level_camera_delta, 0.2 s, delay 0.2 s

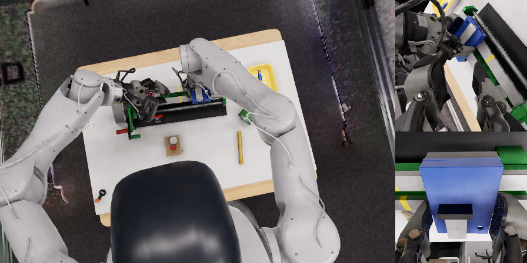R 12 1274 335, 3 99 -13, 99 -1 15, 66. L -101 1148 284, 84 53 8, -32 62 -71, 25. Camera 1361, 0 99 15, 100 0 0

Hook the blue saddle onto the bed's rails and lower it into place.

R501500496500500500459 L500500500
